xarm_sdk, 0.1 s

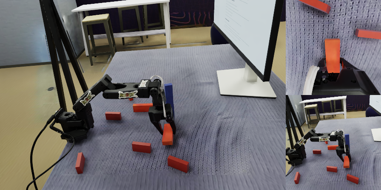R 296 0 30, 12 0 -99, -99 -2 -12, 28. Camera 385 -541 483, -23 84 -50, 97 20 -12
arm.set_servo_cartesian([296.3, 0.2, 30.4, -173.1, -0.2, -89.1])
arm.set_gripper_position(206)

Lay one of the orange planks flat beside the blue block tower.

arm.set_servo_cartesian([297.2, 2.2, 24.9, -172.2, -0.1, -89.5])
arm.set_gripper_position(0)
